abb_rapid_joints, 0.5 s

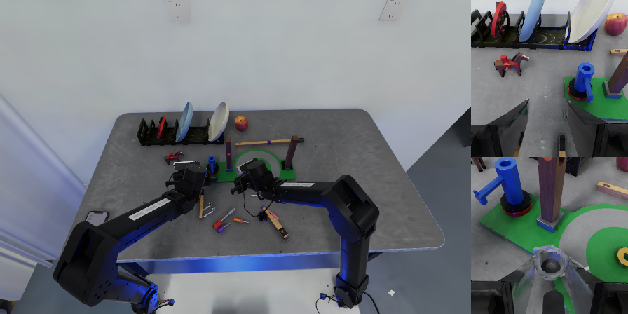R joints 37 112 63 10 5 3, 420 -1 54, 66 41 -64, 53 -85 0, 31. L joints -29 84 47 1 -30 -18, 391 180 134, 84 9 -53, 9 -100 -3, 40. Camera -106 49 832, 63 -3 -78, -4 -100 1
T_ROB_R: MoveAbsJ [37.2,111.5,63.5,9.6,4.5,3.2], vmax, fine, tool0;
T_ROB_R: g_MoveTo 30.8;
T_ROB_L: MoveAbsJ [-28.6,83.9,46.6,0.6,-30.0,-17.6], vmax, fine, tool0;
T_ROB_L: g_MoveTo 40.5;

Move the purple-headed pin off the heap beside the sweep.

T_ROB_R: MoveAbsJ [49.5,119.9,77.5,-0.4,22.8,20.2], vmax, fine, tool0;
T_ROB_R: g_MoveTo 0.0;
T_ROB_L: MoveAbsJ [-16.9,67.5,43.7,-18.8,-12.0,-6.9], vmax, fine, tool0;
T_ROB_L: g_MoveTo 41.3;
